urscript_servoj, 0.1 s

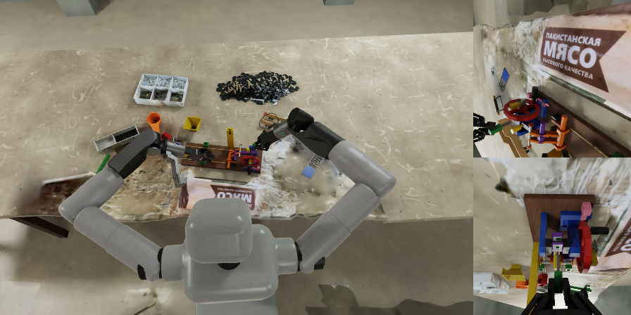R joints 125 47 -129 -87 -110 -25 -55, 477 -126 148, 12 58 -80, -98 18 -1, 10. L joints -100 56 105 -94 5 -48 -30, 436 72 128, 9 -75 -65, -3 65 -76, 19. Camera -122 -22 1145, 48 -1 -88, -5 -100 -1
servoj([2.1784, 0.8278, -2.2542, -1.5268, -1.9198, -0.4367, -0.9626]) # right
rq_move(218) # right
servoj([-1.7499, 0.9736, 1.8309, -1.6442, 0.0845, -0.8360, -0.5151]) # left
rq_move(185) # left

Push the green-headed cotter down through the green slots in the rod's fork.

servoj([2.1733, 0.8188, -2.2550, -1.5234, -1.9309, -0.4375, -0.9645]) # right
rq_move(255) # right
rq_move(189) # left
